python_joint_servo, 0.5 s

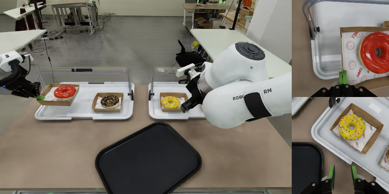R joints 21 -17 7 -154 3 165 -9, 458 -185 113, 42 18 -89, 57 -82 10, 38. L joints -20 -18 30 -145 -19 148 25, 512 442 123, 34 -27 -90, -3 -96 28, 2. Camera -44 -3 566, 78 -1 -62, -1 -100 1
right.servo_j([0.360, -0.301, 0.119, -2.681, 0.048, 2.873, -0.154])
right.gripper.move(0.038)
left.servo_j([-0.357, -0.320, 0.528, -2.534, -0.338, 2.578, 0.438])
left.gripper.move(0.002)

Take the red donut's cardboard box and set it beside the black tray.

right.servo_j([0.356, -0.330, 0.157, -2.620, 0.080, 2.732, -0.056])
right.gripper.move(0.016)
left.servo_j([-0.278, -0.483, 0.405, -2.579, -0.217, 2.486, 0.268])
left.gripper.move(0.000)
